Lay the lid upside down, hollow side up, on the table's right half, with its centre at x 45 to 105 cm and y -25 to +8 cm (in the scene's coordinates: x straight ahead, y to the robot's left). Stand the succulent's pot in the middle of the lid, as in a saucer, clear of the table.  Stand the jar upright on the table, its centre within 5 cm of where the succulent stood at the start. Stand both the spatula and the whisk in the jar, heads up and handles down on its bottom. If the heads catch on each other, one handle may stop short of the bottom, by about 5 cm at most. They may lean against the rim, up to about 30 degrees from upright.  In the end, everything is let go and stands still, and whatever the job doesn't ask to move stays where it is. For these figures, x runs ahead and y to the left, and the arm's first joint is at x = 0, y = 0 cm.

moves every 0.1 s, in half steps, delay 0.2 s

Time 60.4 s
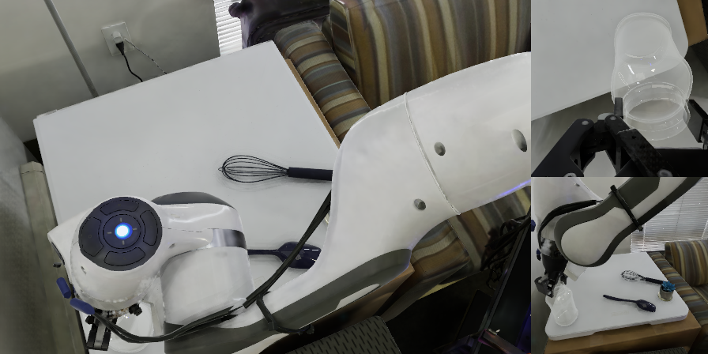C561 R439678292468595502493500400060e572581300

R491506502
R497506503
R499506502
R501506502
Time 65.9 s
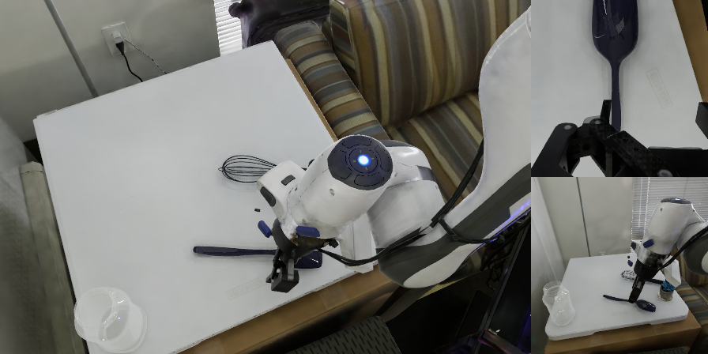C561 R505696318474596501493499400080e596551315

R523516529504498501500
R517514527
R512514526
R506512522
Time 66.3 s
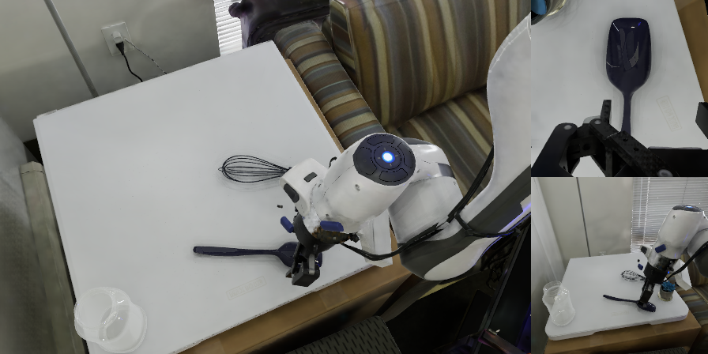C561 R512700321474597500492498400080e596551316

R501508519504496501500
R495508517
R493510517
R493510519504498499500
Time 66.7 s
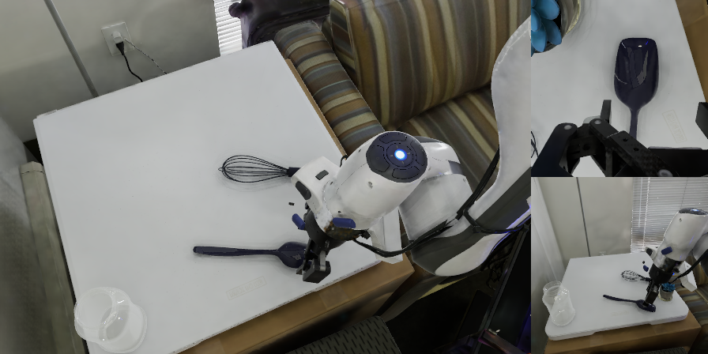C561 R516702322474597500492498400080e597551316

R492512521
R489510518
R484508514
R480508513
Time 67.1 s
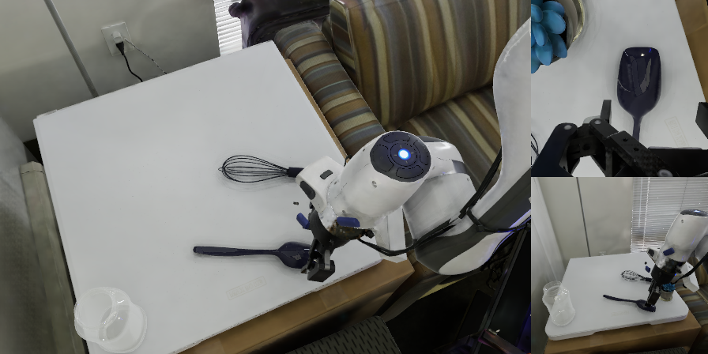C561 R518703323475597501492499400080e597552317

R478506513503496503500
R478506513503496503500
R478506513
R478506511
